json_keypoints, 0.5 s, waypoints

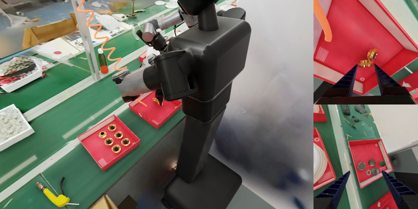R 337 -280 136, -45 -49 -75, -89 27 36, 100. L 234 -16 33, 0 0 -100, 64 -77 -1, 54. Camera -317 657 942, 44 -51 -73, -74 -67 2
{"right": {"points": [390.6, -221.0, 225.6, 390.3, -296.5, 114.8, 283.5, -264.0, 157.4]}, "left": {"points": [233.9, -16.6, 153.3, 257.3, -44.7, 33.1, 209.9, 12.7, 33.5]}}

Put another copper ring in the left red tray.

{"right": {"points": [391.0, -220.1, 224.8, 391.4, -295.8, 114.0, 283.8, -262.9, 156.3]}, "left": {"points": [232.9, -15.3, 145.3, 249.2, -34.9, 25.0, 215.3, 5.8, 25.5]}}
